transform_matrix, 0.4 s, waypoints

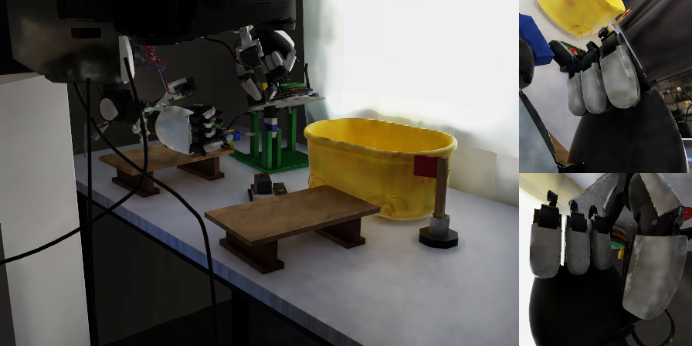R 430 137 190, -17 11 -98, -98 8 18, 9, tips 34 92 72, 35 57 76, 22 77 10, 38 76 -3, 52 74 -17. L 356 173 107, 81 -12 -58, -14 -99 0, 16, tips 33 -89 72, 34 -46 74, 21 -71 12, 36 -70 -1, 51 -70 -13. Camera -400 -886 438, 60 74 -30, 78 -63 0
right matrix: -0.100 -0.980 -0.174 0.430 -0.990 0.081 0.114 0.137 -0.097 0.183 -0.978 0.190; gripper: 0.009; thumb: 0.034 0.092 0.072; index: 0.035 0.057 0.076; middle: 0.022 0.077 0.010; ring: 0.038 0.076 -0.003; little: 0.052 0.074 -0.017
left matrix: 0.572 -0.140 0.808 0.356 -0.078 -0.990 -0.116 0.173 0.816 0.003 -0.578 0.107; gripper: 0.016; thumb: 0.033 -0.089 0.072; index: 0.034 -0.046 0.074; middle: 0.021 -0.071 0.012; ring: 0.036 -0.070 -0.001; little: 0.051 -0.070 -0.013

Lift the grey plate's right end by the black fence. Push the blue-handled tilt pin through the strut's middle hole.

right matrix: -0.100 -0.980 -0.172 0.431 -0.991 0.084 0.101 0.141 -0.085 0.181 -0.980 0.194; gripper: 0.000; thumb: 0.034 0.091 0.072
left matrix: 0.555 -0.125 0.823 0.374 -0.064 -0.992 -0.107 0.186 0.829 0.006 -0.559 0.114; gripper: 0.000
